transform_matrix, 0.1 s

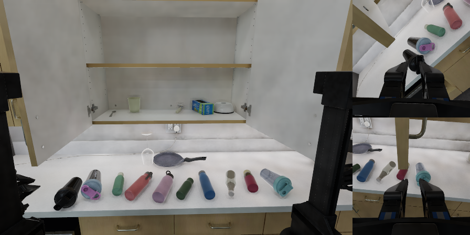R 219 -521 313, 98 1 -20, 3 -100 8, 20. L 263 425 273, 92 -23 -33, -39 -69 -60, 22. Camera -286 13 627, 96 -7 -25, -7 -100 0
right matrix: 0.202 0.031 0.979 0.219 0.088 -0.996 0.014 -0.521 0.975 0.084 -0.204 0.313; gripper: 0.020
left matrix: 0.091 -0.393 0.915 0.263 -0.681 -0.695 -0.231 0.425 0.726 -0.603 -0.331 0.273; gripper: 0.022

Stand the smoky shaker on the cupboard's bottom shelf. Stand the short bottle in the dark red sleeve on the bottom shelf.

right matrix: 0.275 0.010 0.961 0.234 0.088 -0.996 -0.015 -0.508 0.957 0.089 -0.275 0.283; gripper: 0.022
left matrix: 0.092 -0.445 0.891 0.267 -0.754 -0.615 -0.229 0.408 0.650 -0.651 -0.393 0.247
